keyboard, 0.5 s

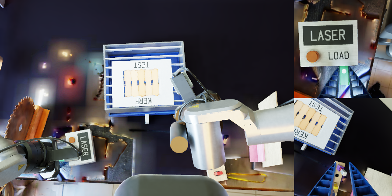R 137 928 227, 6 88 47, 84 -30 45, 28. L -266 1118 86, 34 94 6, 18 0 -98, 18. Camera 1142, 0 97 25, 100 0 0

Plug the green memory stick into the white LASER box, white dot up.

L> d4 w1 x18
